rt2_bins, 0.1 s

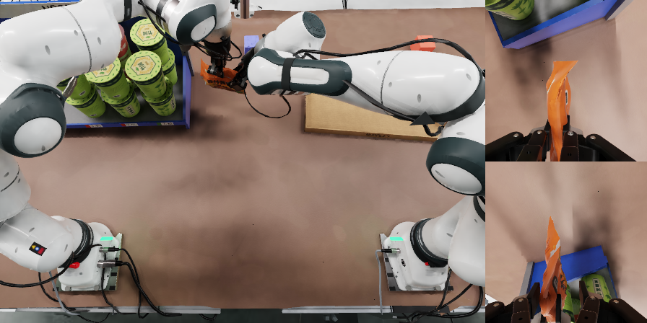R 490 52 227, 19 54 -82, -95 32 0, 50. L 516 92 222, 0 0 -100, 95 -33 0, 15. Camera -91 13 1034, 35 1 -94, 0 -100 -1

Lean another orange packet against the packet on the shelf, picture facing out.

0 127 120 135 128 128 130 114 126 135 131 128 128 128 255
